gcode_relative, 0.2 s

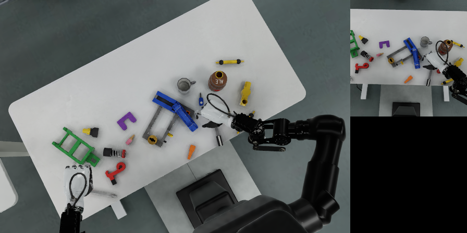R 397 -96 95, -9 79 -61, 98 17 7, 31, tips -67 131 180, -67 177 195, -65 125 143, -84 131 131, -103 137 120. L 417 346 255, 3 -37 -93, 92 -35 17, 0, tips 39 123 193, 42 158 206, 45 124 155, 66 127 146, 87 134 139. Camera 343 54 1395, 9 -5 -99, -48 -88 0

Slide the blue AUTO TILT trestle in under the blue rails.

T1 G91 G1 X1.9 Y21.5 Z-12.9 A0.0 B0.0 C0.0 S28.6
